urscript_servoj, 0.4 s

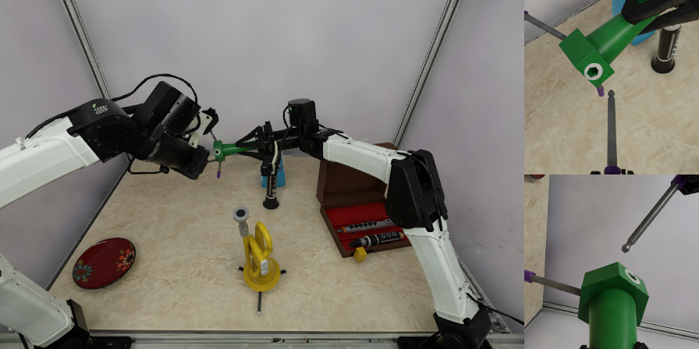R joints 35 133 121 -3 -62 -114, 411 63 273, -13 98 -12, -19 10 98, 26. L joints -50 86 97 -60 -22 -8, 297 148 310, 68 -23 -70, -48 -86 -18, 9. Camera -170 7 659, 77 0 -64, 0 -100 0
servoj([0.6032, 2.3181, 2.1069, -0.0566, -1.0784, -1.9897]) # right
rq_move(184) # right
servoj([-0.8656, 1.5053, 1.6948, -1.0395, -0.3773, -0.1397]) # left
rq_move(231) # left

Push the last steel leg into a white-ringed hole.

rq_move(212) # right
servoj([-0.8630, 1.5063, 1.7376, -1.0447, -0.4226, -0.1772]) # left
rq_move(246) # left
